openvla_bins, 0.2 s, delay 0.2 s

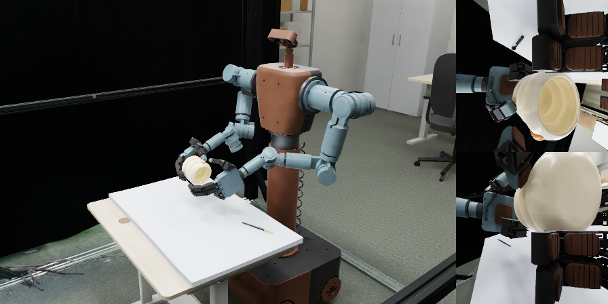R -137 62 1867, 56 40 -73, 63 -77 6, 92, tips -69 -58 117, -102 -167 116, -77 -176 113, -14 -82 61, 5 -92 53. L -91 89 1814, -56 -40 73, -61 79 -3, 127, tips -80 53 119, -109 194 101, -84 207 97, -12 82 61, 8 92 53. Camera 884, 0 -94 -34

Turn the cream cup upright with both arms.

128 128 128 128 128 128 115 128 128 128 128 128 128 128 128 128 128 128 128 128 128 128 124 128 129 128 128 128 153 130 136 125 135 115 135 136 112 137 128 128 128 128 128 128
